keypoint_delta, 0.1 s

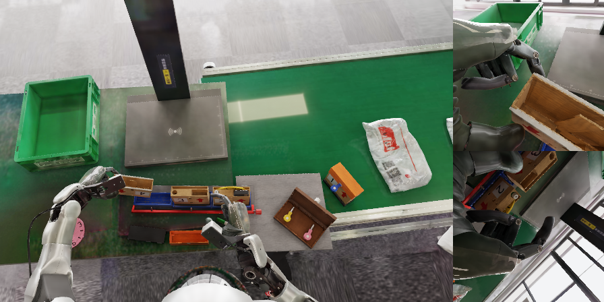R -53 1004 275, -81 46 36, 13 -46 88, 62, tips 23 104 124, 22 177 123, 2 108 56, -15 114 66, -36 110 60. L -408 1118 408, 49 87 2, -4 4 -100, 39, tips 21 -109 126, 23 -159 127, 2 -109 60, -15 -115 69, -37 -114 64. Camera 1300, -1 90 43, 100 1 0

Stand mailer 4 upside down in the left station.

R500500500499503496500499504t500501500i500500500 L505514497515490539512494461t500500500i500500500m500500500
